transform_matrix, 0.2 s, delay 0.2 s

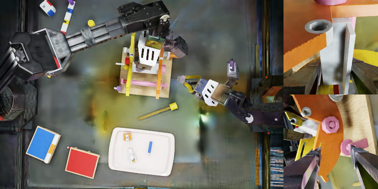R 69 -125 113, 46 71 -53, -23 -49 -84, 36. L 123 12 84, -47 22 -86, -86 8 50, 27. Camera -6 -4 846, 4 1 -100, 1 -100 -1
right matrix: 0.855 -0.231 0.464 0.069 -0.515 -0.485 0.707 -0.125 0.062 -0.843 -0.534 0.113; gripper: 0.036
left matrix: -0.178 -0.864 -0.470 0.123 -0.973 0.083 0.216 0.012 -0.148 0.496 -0.856 0.084; gripper: 0.027

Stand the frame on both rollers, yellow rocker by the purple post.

right matrix: 0.856 -0.231 0.463 0.069 -0.514 -0.486 0.707 -0.125 0.061 -0.843 -0.535 0.113
left matrix: -0.178 -0.865 -0.470 0.123 -0.973 0.083 0.215 0.012 -0.147 0.496 -0.856 0.084; gripper: 0.047
